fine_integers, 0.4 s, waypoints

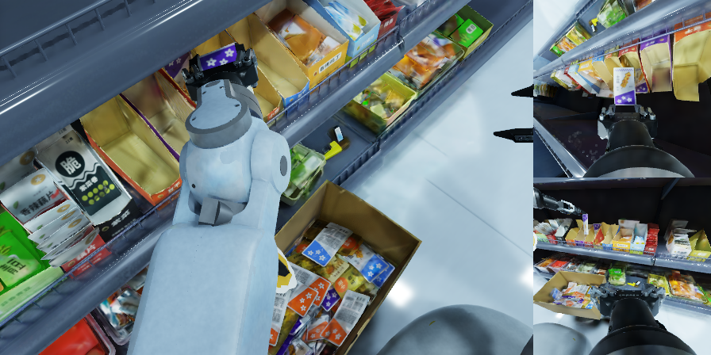R 297 -340 612, 79 19 -59, 24 -97 0, 103. L 638 -1 737, 77 -53 -35, 50 85 -18, 57. Camera 228 291 1179, 38 -37 -85, -69 -72 0
29740,-33978,61212,-26870,-3331,-13719,10340,63816,-63,73707,4006,19242,-5265,5722

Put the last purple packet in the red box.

29740,-33978,61212,-26870,-3331,-13719,10340,68263,562,69387,3707,19316,-4180,5164
